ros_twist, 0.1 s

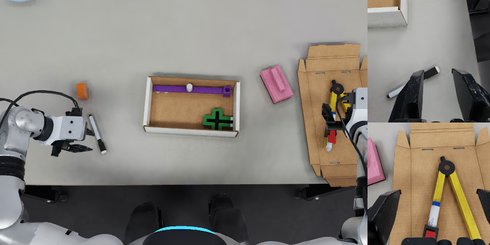R 362 -362 90, 74 1 -67, 2 -100 1, 83. L 257 227 100, -2 -61 -79, -100 4 -1, 30. Camera 60 6 938, 28 1 -96, 3 -100 0

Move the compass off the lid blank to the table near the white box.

right_twist: {linear: {x: -0.007, y: -0.034, z: -0.016}, angular: {x: 0.04, y: -0.04, z: -0.04}}
right_gripper: {position: 0.083}
left_twist: {linear: {x: 0.000, y: 0.000, z: 0.000}, angular: {x: 0.00, y: 0.00, z: 0.00}}
left_gripper: {position: 0.030}
